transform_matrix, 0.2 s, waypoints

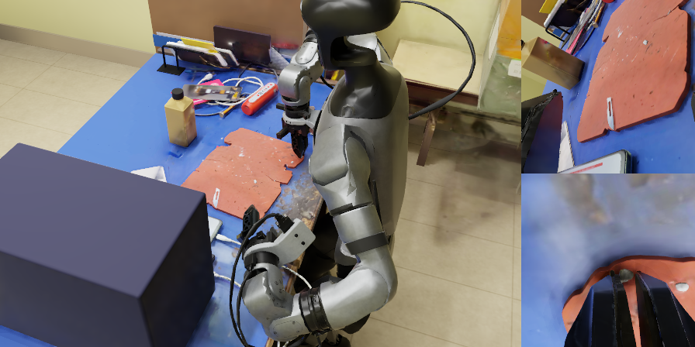R 125 -117 20, -14 4 -99, 26 97 0, 6. L 112 159 85, 36 -92 -14, -58 -11 -81, 56. Camera -111 747 783, 26 -68 -68, -93 -36 0
right matrix: -0.955 0.261 -0.141 0.125 0.258 0.965 0.041 -0.117 0.146 0.003 -0.989 0.020; gripper: 0.006
left matrix: -0.728 -0.583 0.361 0.112 -0.370 -0.108 -0.923 0.159 0.577 -0.805 -0.137 0.085; gripper: 0.056

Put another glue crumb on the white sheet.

right matrix: -0.957 0.254 -0.138 0.125 0.250 0.967 0.045 -0.117 0.145 0.009 -0.989 0.033; gripper: 0.000
left matrix: -0.729 -0.583 0.360 0.112 -0.369 -0.109 -0.923 0.159 0.577 -0.805 -0.136 0.085; gripper: 0.055
